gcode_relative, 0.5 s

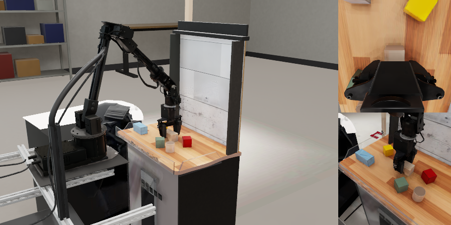R 297 13 27, -1 -1 -100, 100 0 -1, 49. Camera -335 -896 445, 54 79 -30, 82 -57 0

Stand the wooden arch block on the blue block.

G91 G1 X1.1 Y-1.5 Z-3.6 A-0.4 B-0.2 C0.7 S0.0
